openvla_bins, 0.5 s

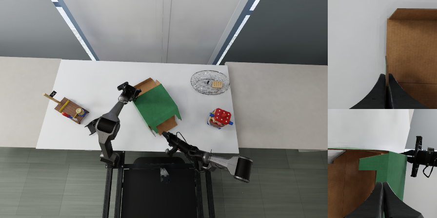R 1 156 946, -72 -40 56, -30 -55 -78, 0. L -241 -78 1091, -20 14 97, 83 -51 24, 3. Camera 1108, 3 -32 -95

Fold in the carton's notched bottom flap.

93 121 161 118 144 140 0 126 130 128 130 132 128 0
